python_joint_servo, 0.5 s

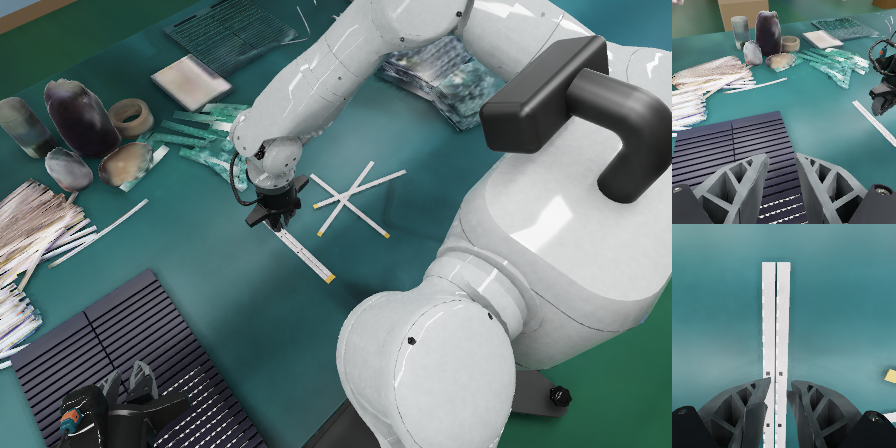R joints -161 104 123 -77 -155 21 -38, 386 67 37, 0 0 -100, -1 -100 0, 18. L joints 146 -61 -169 -128 -35 42 -65, 250 416 256, 76 -30 -58, -36 -93 0, 19. Camera -9 310 798, 36 -36 -86, -71 -71 0
right.servo_j([-2.803, 1.818, 2.148, -1.340, -2.702, 0.371, -0.668])
right.gripper.move(0.018)
left.servo_j([2.546, -1.060, -2.941, -2.227, -0.617, 0.741, -1.126])
left.gripper.move(0.019)

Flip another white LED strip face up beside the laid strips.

right.servo_j([-2.785, 1.670, 2.142, -1.453, -2.490, 0.172, -0.570])
left.gripper.move(0.018)
